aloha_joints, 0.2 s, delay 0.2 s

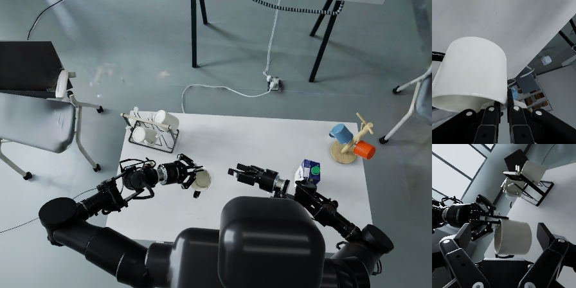R joints 25 -26 43 101 94 -21 -5, 347 14 238, 36 91 -21, 51 -38 -78, 87. L joints -47 61 -16 -104 -40 -3 20, 356 139 188, 37 -74 -56, 92 20 35, 10. Camera -9 49 1222, 42 3 -91, 5 -100 -1
[-0.816, 1.068, -0.281, -1.813, -0.705, -0.050, 0.343, 0.11, 0.434, -0.451, 0.756, 1.771, 1.635, -0.373, -0.095, 1.00]

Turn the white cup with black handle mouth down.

[-0.981, 0.945, -0.331, -1.618, -0.579, -0.309, 0.588, 0.00, 0.440, -0.439, 0.752, 1.763, 1.633, -0.372, -0.091, 1.00]
